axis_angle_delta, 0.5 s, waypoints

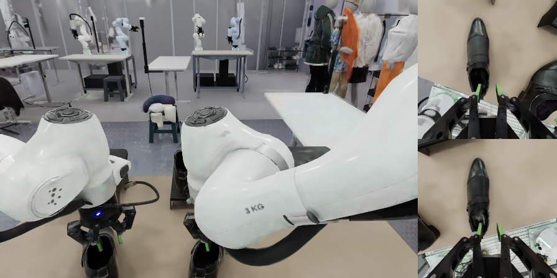R 327 -29 131, 16 -9 -98, -24 -97 5, 40. L 345 224 129, 18 3 -98, 42 -91 4, 40. Camera -93 -1 600, 91 -1 -42, -1 -100 0

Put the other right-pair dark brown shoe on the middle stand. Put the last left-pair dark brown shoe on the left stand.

right position: 0.8 -0.4 -5.7; rotation: -0.02 -0.62 -0.79 0.1; gripper: 4.0
left position: 1.0 0.3 -5.6; rotation: -0.04 0.11 0.99 0.6; gripper: 4.0
